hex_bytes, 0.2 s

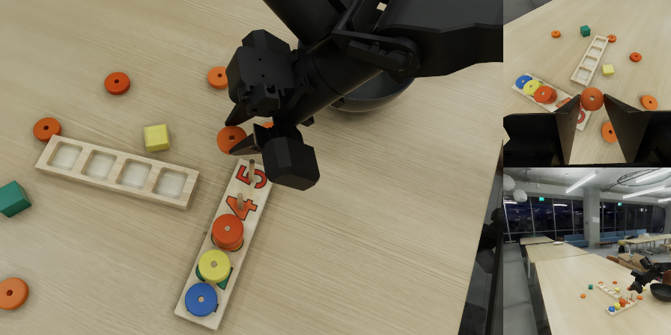R -21 462 273, -68 72 -10, -14 0 99, 32. Camera 549, -1 89 45, 100 1 0

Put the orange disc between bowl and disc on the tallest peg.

7EF7BF7CF8137FF7F3B0A
